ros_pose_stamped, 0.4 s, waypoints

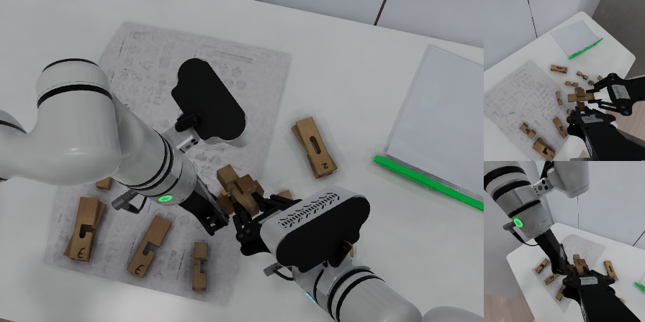R 324 17 200, 43 59 -68, 71 -69 -15, 19. L 315 60 183, 6 -26 -96, -68 -72 16, 19. Camera 157 -17 949, 28 7 -96, 26 -97 0
right_pose: {position: {x: 0.3242, y: 0.0166, z: 0.2005}, orientation: {x: -0.856, y: -0.331, z: -0.334, w: 0.215}}
right_gripper: {position: 0.0191}
left_pose: {position: {x: 0.3145, y: 0.0602, z: 0.1828}, orientation: {x: 0.924, y: -0.357, z: 0.076, w: 0.114}}
left_gripper: {position: 0.0189}

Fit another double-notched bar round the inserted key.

right_pose: {position: {x: 0.3222, y: 0.0161, z: 0.1972}, orientation: {x: -0.860, y: -0.324, z: -0.327, w: 0.221}}
right_gripper: {position: 0.0000}
left_pose: {position: {x: 0.3146, y: 0.0596, z: 0.1833}, orientation: {x: 0.924, y: -0.358, z: 0.077, w: 0.115}}
left_gripper: {position: 0.0000}
